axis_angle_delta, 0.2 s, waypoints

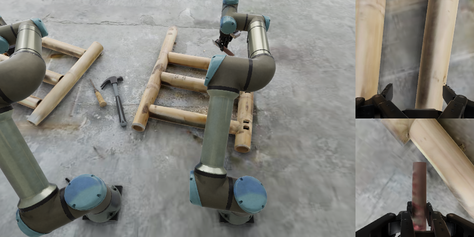R 881 -304 90, 6 -10 -99, -60 79 -12, 26. L 634 746 116, 0 0 -100, 97 -24 0, 87. Camera -155 -17 952, 52 -1 -85, 1 -100 2

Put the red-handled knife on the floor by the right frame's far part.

right position: 0.3 0.0 -1.5; rotation: -0.24 -0.95 0.19 0.2; gripper: 0.0
left position: 0.0 0.0 0.0; rotation: -0.44 0.30 0.85 0.2
